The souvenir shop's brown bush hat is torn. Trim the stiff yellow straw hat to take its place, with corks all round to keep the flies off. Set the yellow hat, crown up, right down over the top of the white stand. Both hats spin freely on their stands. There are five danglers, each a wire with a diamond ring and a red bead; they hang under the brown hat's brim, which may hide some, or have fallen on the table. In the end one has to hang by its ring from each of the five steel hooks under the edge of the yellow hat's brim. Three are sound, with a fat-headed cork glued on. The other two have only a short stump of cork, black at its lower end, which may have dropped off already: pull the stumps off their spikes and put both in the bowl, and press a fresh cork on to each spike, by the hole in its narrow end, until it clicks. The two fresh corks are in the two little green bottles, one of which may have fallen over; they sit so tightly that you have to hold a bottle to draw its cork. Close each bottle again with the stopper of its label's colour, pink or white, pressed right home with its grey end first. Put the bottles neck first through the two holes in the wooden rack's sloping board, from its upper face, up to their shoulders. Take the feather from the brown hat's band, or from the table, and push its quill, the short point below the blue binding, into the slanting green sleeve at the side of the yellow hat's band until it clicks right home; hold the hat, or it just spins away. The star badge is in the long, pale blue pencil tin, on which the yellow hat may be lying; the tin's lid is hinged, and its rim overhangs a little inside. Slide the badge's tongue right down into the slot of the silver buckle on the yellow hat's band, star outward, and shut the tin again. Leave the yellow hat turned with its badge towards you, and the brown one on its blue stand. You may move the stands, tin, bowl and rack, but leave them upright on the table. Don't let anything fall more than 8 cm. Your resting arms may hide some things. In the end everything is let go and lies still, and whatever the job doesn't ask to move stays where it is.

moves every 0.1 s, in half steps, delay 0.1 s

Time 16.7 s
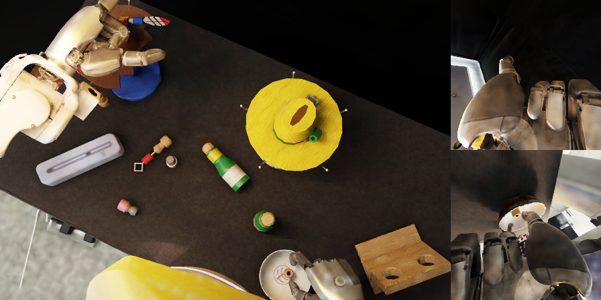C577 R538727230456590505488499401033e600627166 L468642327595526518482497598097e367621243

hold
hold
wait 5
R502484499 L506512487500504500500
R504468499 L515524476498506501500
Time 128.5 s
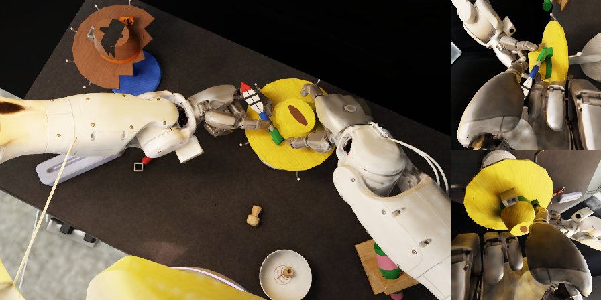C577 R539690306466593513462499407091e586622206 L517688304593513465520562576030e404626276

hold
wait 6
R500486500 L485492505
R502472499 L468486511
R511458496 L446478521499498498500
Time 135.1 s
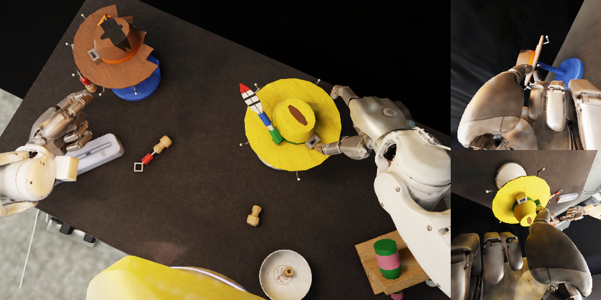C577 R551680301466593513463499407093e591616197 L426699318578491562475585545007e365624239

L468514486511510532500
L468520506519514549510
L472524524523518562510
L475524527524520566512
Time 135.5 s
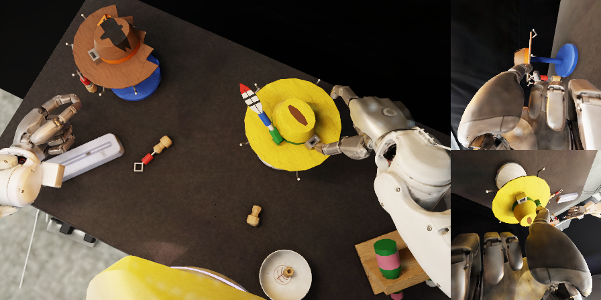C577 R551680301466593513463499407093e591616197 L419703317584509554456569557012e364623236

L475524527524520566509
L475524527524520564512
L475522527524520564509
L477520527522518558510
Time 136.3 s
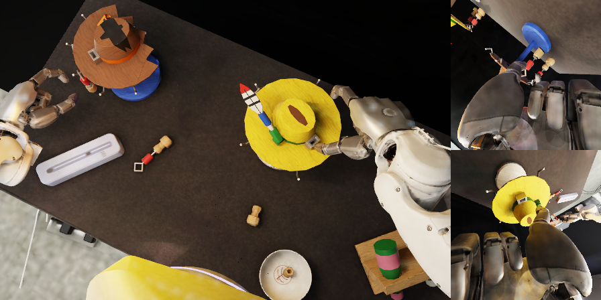C577 R551680301466593513463499407093e591616197 L408712328566561544445499583037e367624242

hold
hold
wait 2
L513502508
L525504517
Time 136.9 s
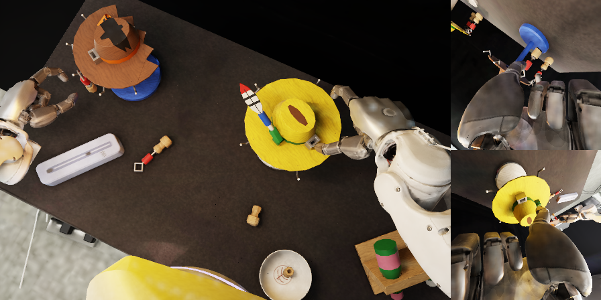C577 R551680301466593513463499407093e591616197 L408712328565562544445498584037e368625243

L530504521
L530504521
L527504518
L523506518
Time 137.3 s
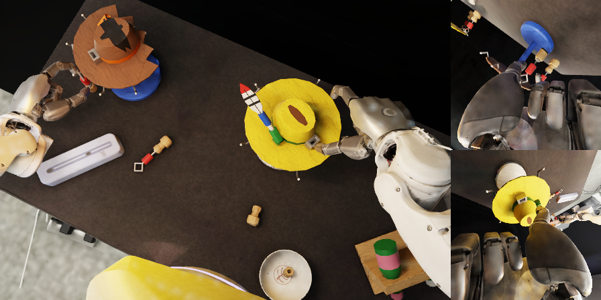C577 R551680301466593513463499407093e591616197 L414713332565562544445498584037e370626248

L512504511501500497462
L503500501502500499462
L500500500500500500490
L500500500500500500491
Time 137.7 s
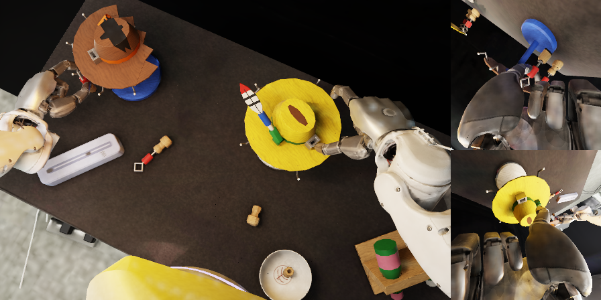C577 R551680301466593513463499407093e591616197 L416714334565561545445497584013e372627250

L500500500500500500491
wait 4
R485492501503498503500 L497488497
R473486501504496507500 L491476492
R451476504508490512488 L478474486
R432468504511486515488 L470478481
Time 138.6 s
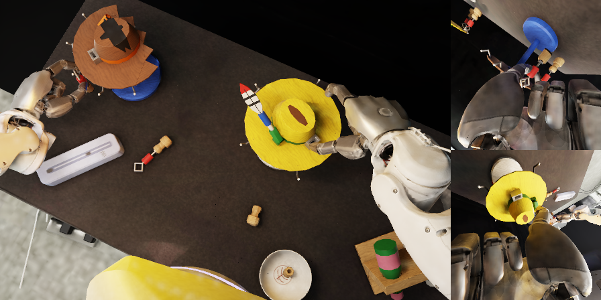C577 R546678302462592514465500406090e591617197 L415710333566561544446498584013e369625246

R413458504513484519483 L473474469501502497491
R401452506516482522488 L478470459501506497491
R398452505516480522484 L513450445504516492491
R396452506516480522489 L545430432506524487491
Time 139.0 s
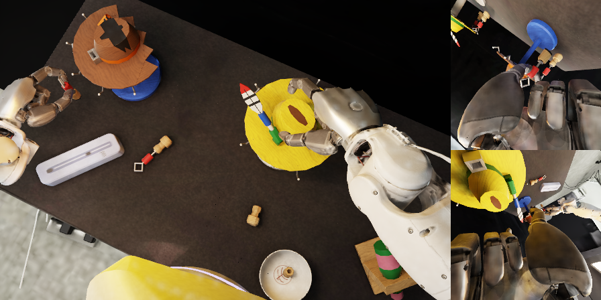C577 R527669303447583518477507403066e590618200 L411704325569559542449498586013e364622235

R411460505513482519487 L555422424506526485491
R425466502510484518492 L558422421505526484491
R448476503508490512494 L556422422504524482491
R467486503504494507500 L556422422504524480491
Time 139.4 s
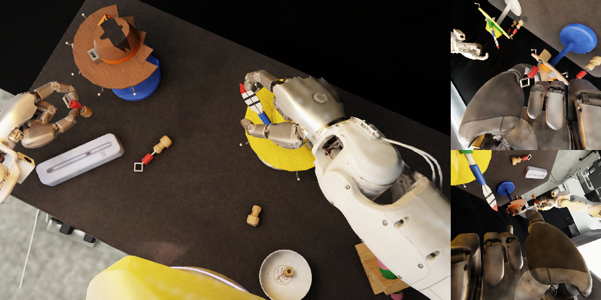C577 R508660304433572518488514402047e586620205 L426685306584547527469500595013e360618218

R484492501 L557422419502522476491
R496498499 L560422421502520474491
L576438457501516472491
L593454487500512468491
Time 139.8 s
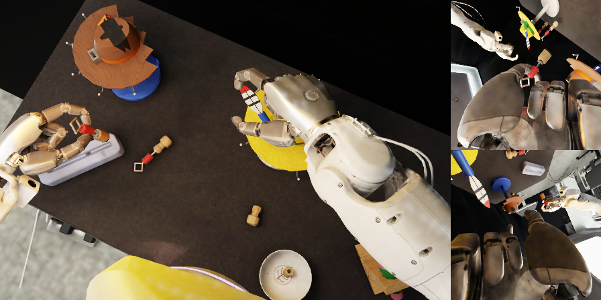C577 R505659304432571518490514402045e586620207 L438671293594532516483502599013e360616210

L611468511501510466491
L622476528501508466491
L623476532501502466491
L623478532501498466491
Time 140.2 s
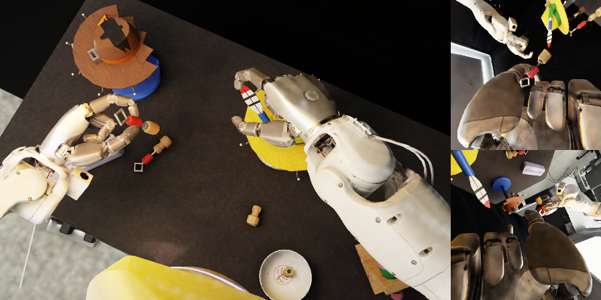C577 R506659304432571518489514402045e586620207 L462664296599506511489505599013e363623230

L613480527502496470491
L604484522504494473491
L584490524501488472491e551604546
L573490522497488473491e548604535
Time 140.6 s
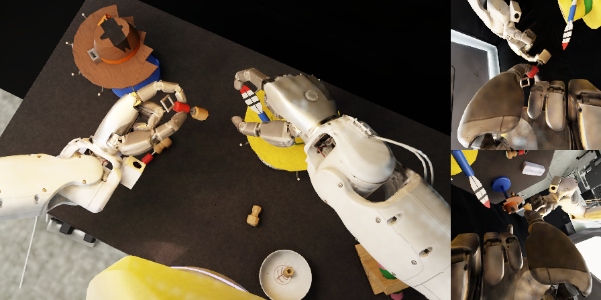C577 R506659304432571518489514402045e586620207 L482660301599491511489504599013e373629252

L539498514497490484491e528566514
L509504501
hold
hold
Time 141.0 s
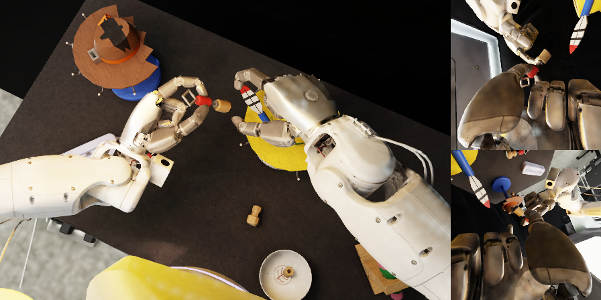C577 R506659304432571518489514402045e585620207 L489660303597482516485507599013e378640255

R490508501
R480518503
R476524504
R476526504
R480524505
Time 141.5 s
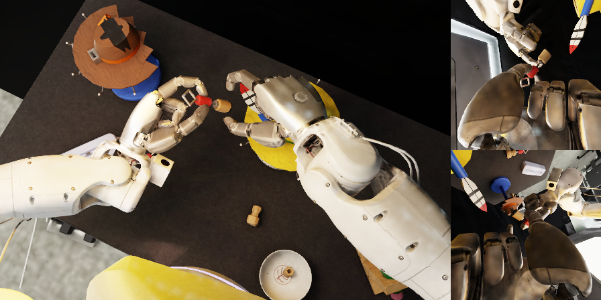C577 R501663305432571518489514402045e584622209 L489660303597482516485506599013e378640255

R482520504
R490512501500500500460
R498504501500500500460
R501502502499500498484
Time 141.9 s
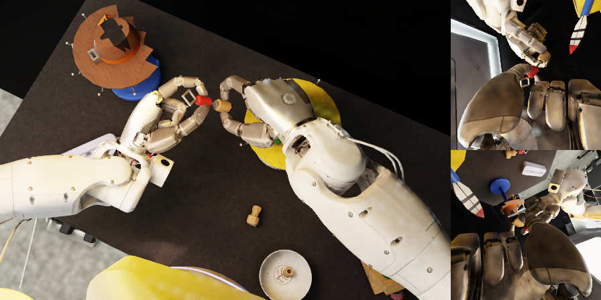C577 R498666305432571518489514402019e582624211 L489660303597482516485506599013e378640255

R500502500499500498484
R502500499500500500484
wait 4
R509508501
R517516501
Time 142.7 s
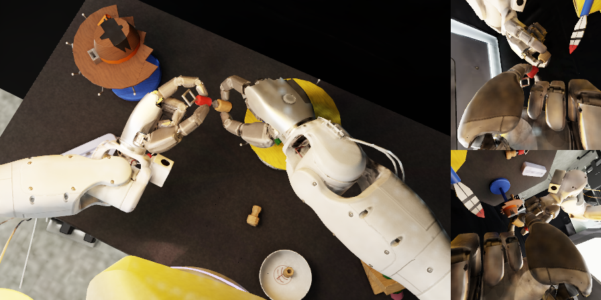C577 R499666306432571518490514402019e582624211 L489660303597482516485506599013e378640255

R522520501
R522518501
R519518500
R517516501
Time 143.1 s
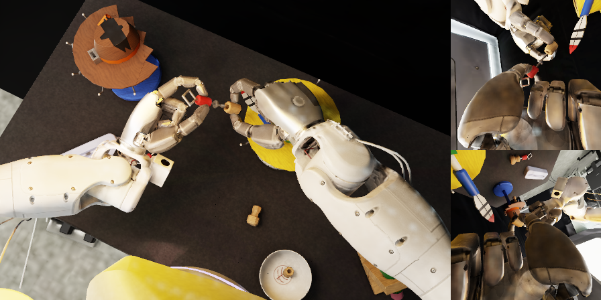C577 R503670306432571518489514402019e583625210 L489660303597482516485506599013e378640255

R511510501
hold
hold
hold
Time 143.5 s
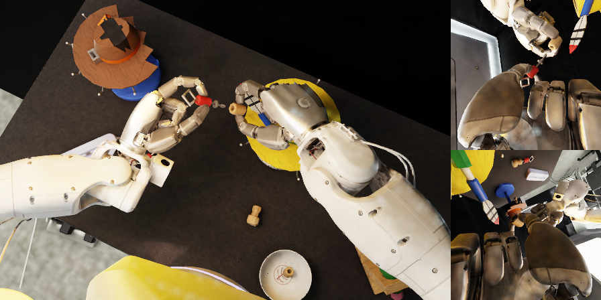C577 R505672306432571518489514402019e584626209 L489660303597482516485506599013e378640255

R505508484499500498490
R510516467499500496490
R521530442496500493490
R529542423495498491490
R536552407494498489490
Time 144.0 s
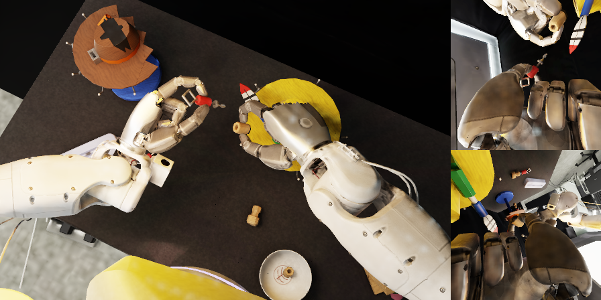C577 R508677296435574515491513401019e588626203 L489660303597482516485506599013e378640255

R541556397494500489490
R542556395492500490490
R538556394492500488490
R541558395494500487490
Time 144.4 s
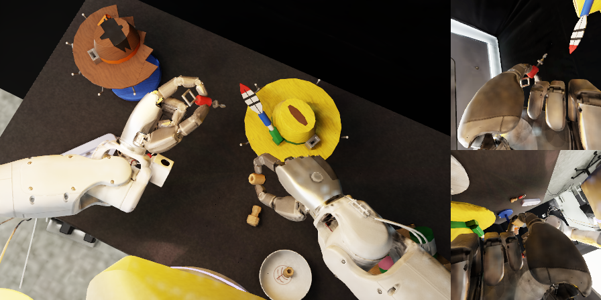C577 R516689274441580511493508401019e596626187 L489660303597482516485506599013e378640255

R541558395494498487490
R539556396492498490490
R540558394492500490490
R538558394492500488490
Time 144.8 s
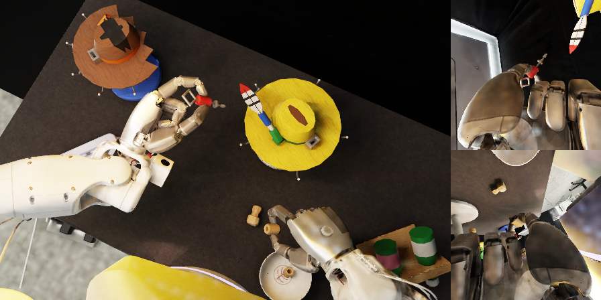C577 R524702251449586506495504400019e599627170 L489660303597482516485506599013e378640255

R537556397492500488490
R526554426496500493490
R512554454497500497490
R500560475
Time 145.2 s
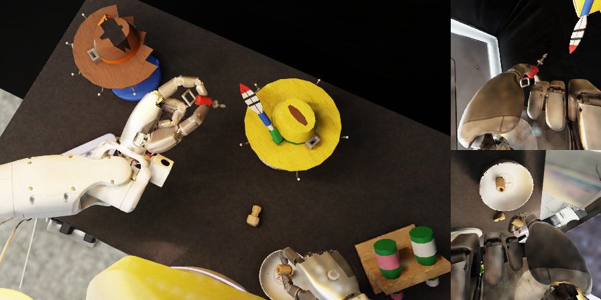C577 R531716231455589502496500400019e599629158 L489660303597482516485506599013e378640255

R493562492
R490552497
R491542499
R496522499
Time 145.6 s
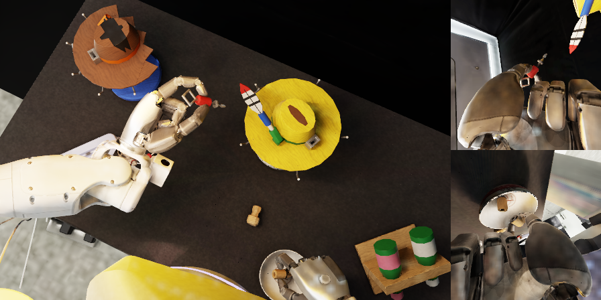C577 R530726230455589501496499400019e599633163 L489660303597482516485506599013e378640255

R498504501
hold
hold
R500500500499500498519
R500500500499500498519
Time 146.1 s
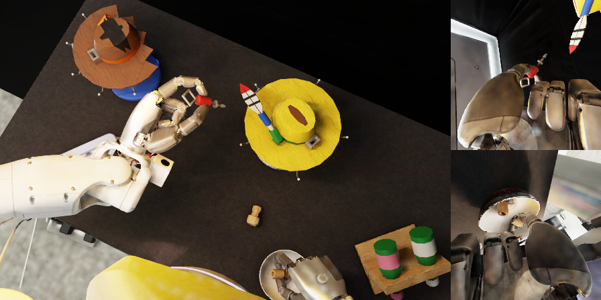C577 R529728230455589501496499400019e599634165 L489660303597482516485506599013e378640255

R500500500500500500515
hold
hold
hold
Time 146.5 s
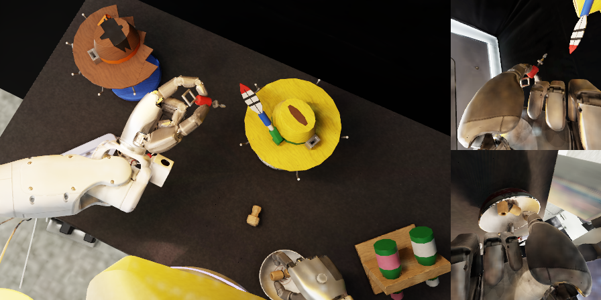C577 R529728230456590501496499400034e599633165 L489660303597482516485506599013e378640255

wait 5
R504480501
R506460500
R508440506502498499500
R510426509504496499500
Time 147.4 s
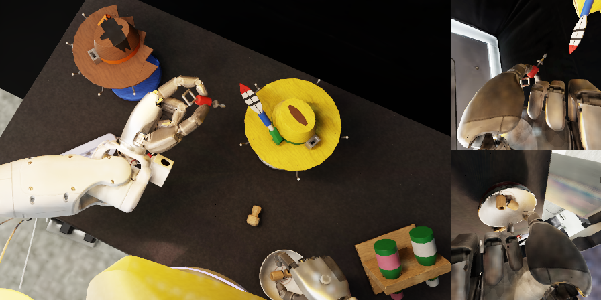C577 R530722230456590501497499400034e600631162 L489660303597482516485506599013e378640255

R491456537516474490505
R471492565526452483505
R459512571525438479506
R459522571523434475505
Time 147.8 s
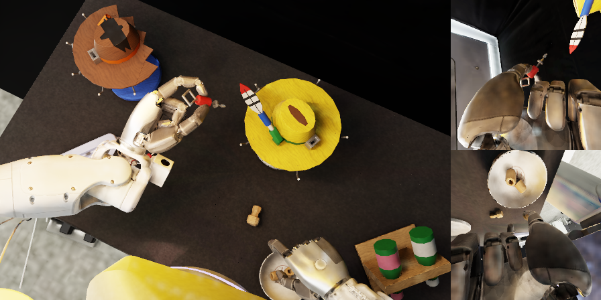C577 R526715240464593502522511403038e599628169 L489660303597482516485506599013e378640255

R461530566521432474505
R469536559516432473500
R474534553513436477500
R474530549511442477500
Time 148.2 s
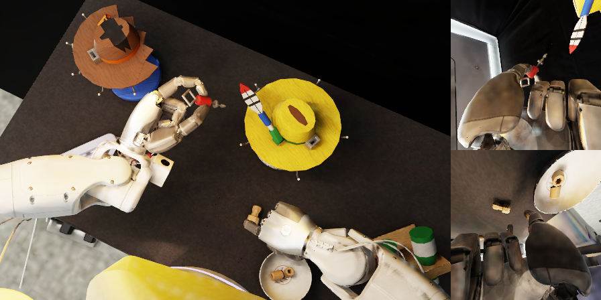C577 R518721253482598502569514429043e592628195 L489660303597482516485506599013e378640255

R482522534509460484500
R488514521505474490500
R494506508503488495500
R498500501e492492509
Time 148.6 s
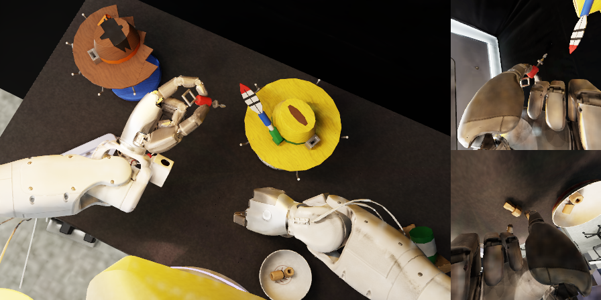C577 R514726259492600503587509451043e584628208 L489660303597482516485506599013e378640255

Re496492506
hold
hold
hold
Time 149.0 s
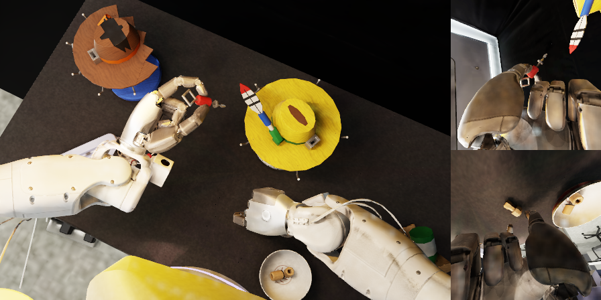C577 R514726259492600504587509451043e584628209 L489660303597482516485506599013e378640255

R499514503500498500500
R497528503500496500500
R497534499
R497536499500496500500
R498532501e480504522
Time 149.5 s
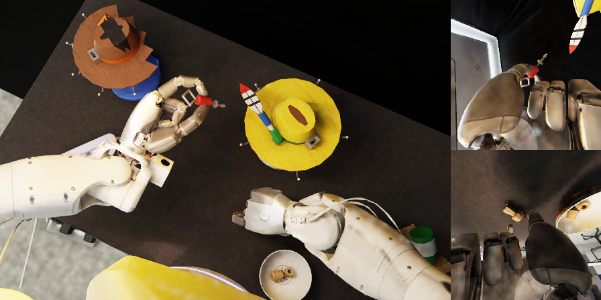C577 R513731260492600504588509453043e582631211 L489660303597482516485506599013e378640255

R497526499e478498522
R498512501500500500460
R500504500498500501460
R500500500500500500477
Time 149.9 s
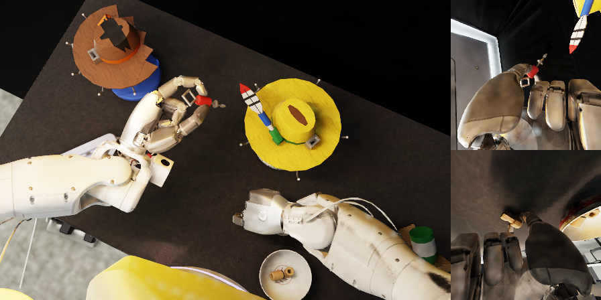C577 R513736260492600503588509453025e579632214 L489660303597482516485506599013e378640255

R500500500500500500477
R500500500500500500477
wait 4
R501484502 L503498497494510500491
R501466502 L504494492486518503491
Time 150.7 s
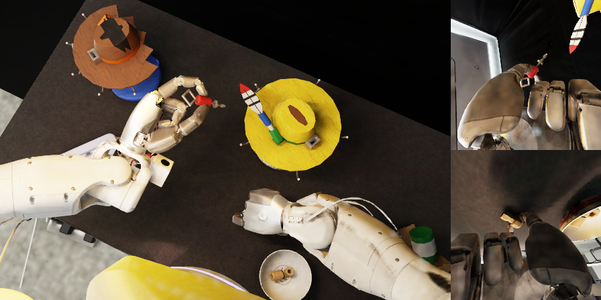C577 R513735260492600503588509454025e579631214 L489660303597482515486508599013e378640255

R498444501503500501490 L506490485477532506491
R496428499504498505490 L510488480469546508491
R484410503512496511490e517440482 L513486477463554510491
R472396505520492514490e517436475 L513482475460558512491
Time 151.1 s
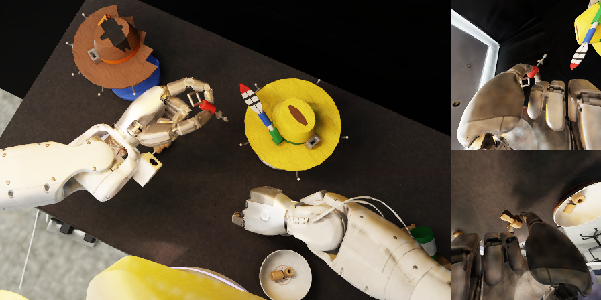C577 R512722260488599506589513455025e582623211 L491658299599487489514528595013e375633253

R470390504520490516490 L511482475458560512491
R470386506523490518490 L513482475458560512491
R470386506524490519490 L514482472459558510491
R468384505524490519490 L514482472459560510491
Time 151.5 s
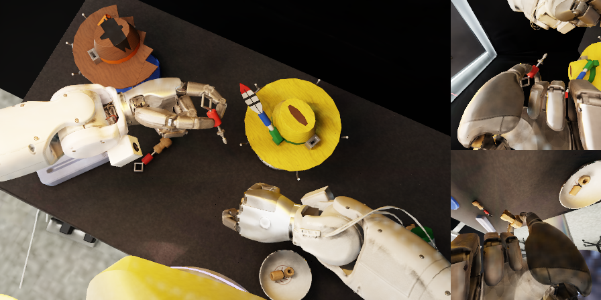C577 R505697260475595521589531466025e586612204 L493654292586485451548558566013e376631255

R468386505523490518490 L513484477463554510491
R468386505523490518490 L514484478467550509491
R468388505523490518490 L511490483477536506491
R469388502521488518490 L507494489484522503491
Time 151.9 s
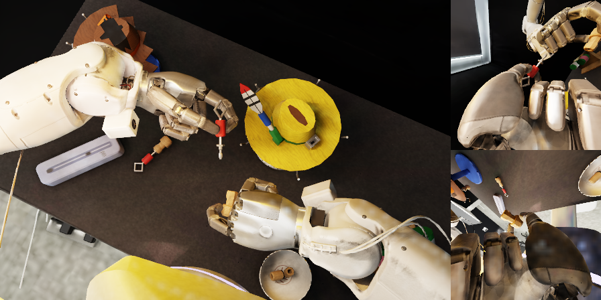C577 R498672261460585534585548480025e589605196 L495650287563474427561575526013e384635263

R479412511515492514490 L503498495492510501491
R486438522511496509490
R493464528506498504490 Le501486504
R500486530 Le501484504
